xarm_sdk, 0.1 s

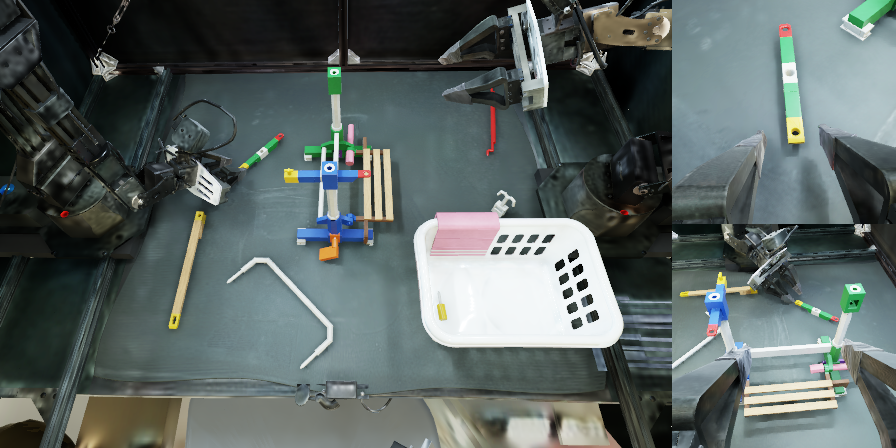R 43 -144 300, 7 94 -33, 100 -7 2, 59. L 103 220 28, 66 -56 -50, -64 -77 0, 35. Camera -399 -5 674, 50 2 -87, 1 -100 -2
right.set_servo_cartesian([43.4, -144.4, 300.0, 177.1, -70.7, 88.7])
right.set_gripper_position(846)
left.set_servo_cartesian([102.8, 220.1, 28.3, 179.6, -60.1, -39.5])
left.set_gripper_position(498)

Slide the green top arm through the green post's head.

right.set_servo_cartesian([43.2, -144.6, 300.0, 177.4, -70.6, 88.3])
right.set_gripper_position(850)
left.set_servo_cartesian([112.8, 207.6, 21.1, 178.0, -60.1, -38.2])
left.set_gripper_position(488)
